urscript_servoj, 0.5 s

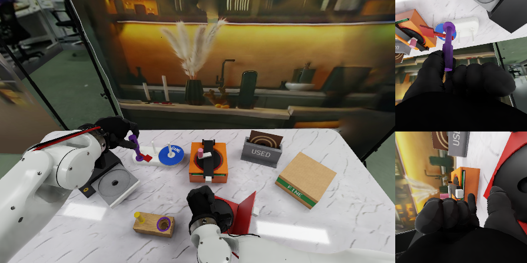R joints -66 -61 4 -103 -138 11 63, 380 -71 66, 44 -41 -80, -86 -44 -25, 41, tips -8 -119 195, -3 -181 196, 10 -130 121, 20 -128 110, 29 -125 98. L joints 83 -46 -76 -127 57 23 -43, 471 174 268, 13 -43 -89, 96 27 1, 18, tips -36 142 181, -36 180 182, -16 137 116, -2 136 108, 9 134 100. Camera 74 -30 702, 71 1 -71, -1 -100 -2
servoj([-1.1594, -1.0571, 0.0739, -1.8043, -2.4034, 0.1938, 1.0995]) # right
rq_move(143) # right
set_thumb([-0.008, -0.119, 0.195]) # right
set_index([-0.003, -0.181, 0.196]) # right
set_middle([0.010, -0.130, 0.121]) # right
set_ring([0.020, -0.128, 0.110]) # right
set_little([0.029, -0.125, 0.098]) # right
servoj([1.4561, -0.8076, -1.3287, -2.2246, 0.9979, 0.3943, -0.7459]) # left
rq_move(210) # left
set_thumb([-0.036, 0.142, 0.181]) # left
set_index([-0.036, 0.180, 0.182]) # left
set_middle([-0.016, 0.137, 0.116]) # left
set_ring([-0.002, 0.136, 0.108]) # left
set_little([0.009, 0.134, 0.100]) # left

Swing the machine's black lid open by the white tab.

servoj([-1.0945, -1.0010, 0.1305, -1.9051, -2.3253, 0.1085, 1.0942]) # right
rq_move(135) # right
set_thumb([-0.007, -0.120, 0.195]) # right
rq_move(255) # left
